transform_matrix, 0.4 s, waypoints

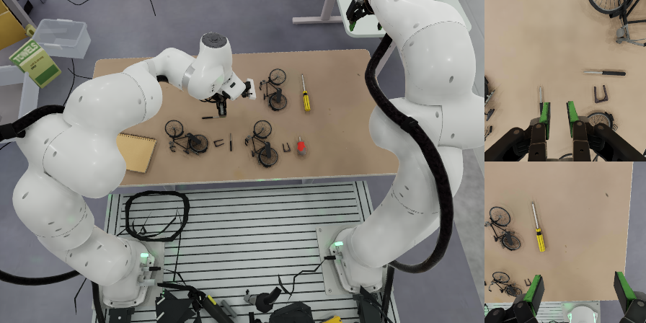R 628 -430 313, 1 0 -100, -2 -100 0, 81. L 486 50 87, -1 1 -100, -100 -6 1, 19. Camera -143 4 1028, 41 -2 -91, -5 -100 0
right matrix: 1.000 -0.017 0.005 0.628 -0.017 -1.000 0.001 -0.430 0.005 -0.001 -1.000 0.313; gripper: 0.081
left matrix: 0.059 -0.998 -0.005 0.486 -0.998 -0.059 0.005 0.050 -0.006 0.005 -1.000 0.087; gripper: 0.019

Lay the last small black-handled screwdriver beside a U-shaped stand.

right matrix: 1.000 -0.013 0.006 0.628 -0.013 -1.000 -0.002 -0.430 0.006 0.002 -1.000 0.313
left matrix: 0.053 -0.999 -0.006 0.516 -0.999 -0.053 -0.003 0.112 0.002 0.006 -1.000 0.064
